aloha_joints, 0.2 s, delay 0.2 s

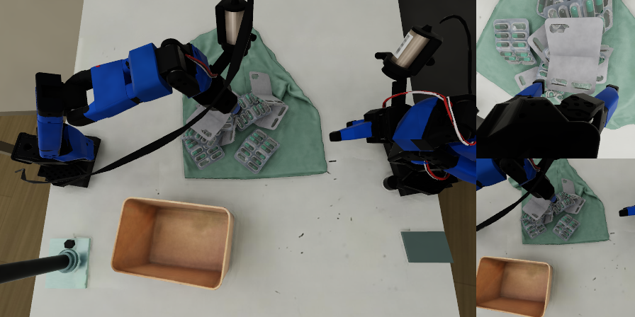R joints 37 -100 80 76 45, 51 -184 72, 23 52 -82, 35 -83 -43, 114. L joints -23 38 -47 78 127, 88 13 85, 9 -33 -94, 66 73 -19, 70. Camera -108 -38 498, 23 7 -97, 3 -100 -7
[-0.394, 0.666, -0.815, 1.362, 2.211, 0.61, 0.650, -1.743, 1.393, 1.324, 0.787, 1.00]

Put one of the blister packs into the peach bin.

[-0.393, 0.650, -0.760, 1.344, 2.203, 0.46, 0.650, -1.743, 1.393, 1.324, 0.787, 1.00]
